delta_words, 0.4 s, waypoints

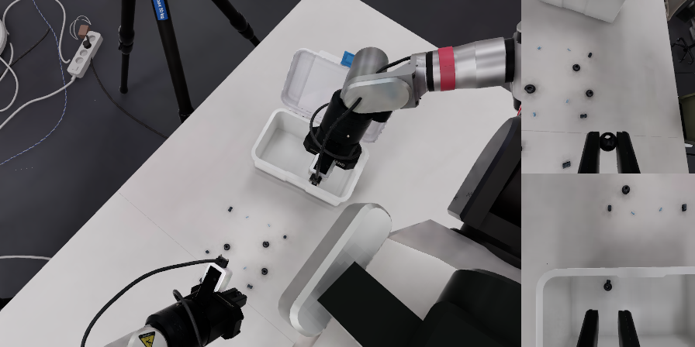R 143 815 285, -19 93 -33, -88 -1 48, 18. L -50 806 -6, 61 71 35, 77 -42 -49, 14. Camera 940, 0 95 31, 100 0 0

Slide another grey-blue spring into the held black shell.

R right 0 tipaway 0 close 1 L left 83 up 77 near 10 tipaway 10 ccw 24 tipright 15 close 14
